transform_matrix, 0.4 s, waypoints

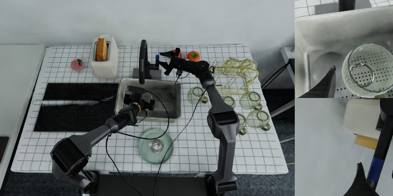R 569 -35 221, 48 84 -25, -87 41 -28, 39. L 386 56 127, 68 -17 -72, -23 -97 2, 99. Camera 9 -1 937, 42 3 -91, 3 -100 -2
right matrix: 0.133 -0.865 0.483 0.569 -0.351 0.415 0.840 -0.035 -0.927 -0.281 -0.248 0.221; gripper: 0.039
left matrix: 0.699 -0.233 0.676 0.386 -0.157 -0.972 -0.173 0.056 0.698 0.015 -0.716 0.127; gripper: 0.099

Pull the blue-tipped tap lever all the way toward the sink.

right matrix: 0.289 -0.830 0.477 0.550 -0.459 0.317 0.830 -0.012 -0.840 -0.459 -0.290 0.201; gripper: 0.038
left matrix: 0.716 -0.239 0.656 0.378 -0.172 -0.971 -0.166 0.058 0.676 0.007 -0.737 0.117; gripper: 0.100
